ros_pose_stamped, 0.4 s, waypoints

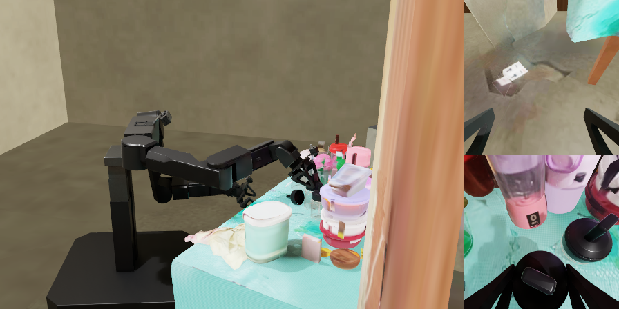R 781 -336 104, 64 -41 -65, -53 -85 0, 56. L 616 261 -244, 86 8 -50, 0 -99 -15, 99. Base. Camera 396 -2004 832, 4 94 -34, 100 -5 0
right_pose: {position: {x: 0.7810, y: -0.3357, z: 0.1040}, orientation: {x: 0.873, y: -0.251, z: 0.401, w: 0.118}}
right_gripper: {position: 0.0562}
left_pose: {position: {x: 0.6163, y: 0.2609, z: -0.2442}, orientation: {x: -0.865, y: 0.037, z: -0.495, w: 0.065}}
left_gripper: {position: 0.0994}
base: {forward: 0.0000, left: 0.0000, turn_left: 0.000}

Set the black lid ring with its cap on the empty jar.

right_pose: {position: {x: 0.7802, y: -0.3329, z: 0.0949}, orientation: {x: 0.877, y: -0.253, z: 0.393, w: 0.113}}
right_gripper: {position: 0.0457}
left_pose: {position: {x: 0.6162, y: 0.2609, z: -0.2443}, orientation: {x: -0.865, y: 0.037, z: -0.495, w: 0.065}}
